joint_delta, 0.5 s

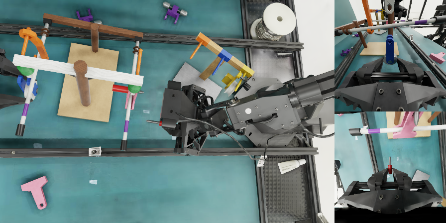R joints 16 -14 51 -21 31 42, -47 -162 82, 8 44 -90, 99 -16 1, 12. L joints 28 26 76 34 -87 7, 34 160 49, -12 -97 -21, -99 12 0, 42. Camera -171 -3 758, 22 -22 -95, -3 -97 22

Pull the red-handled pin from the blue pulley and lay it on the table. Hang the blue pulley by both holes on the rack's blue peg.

R488572533474419539488 L501498504499503496491
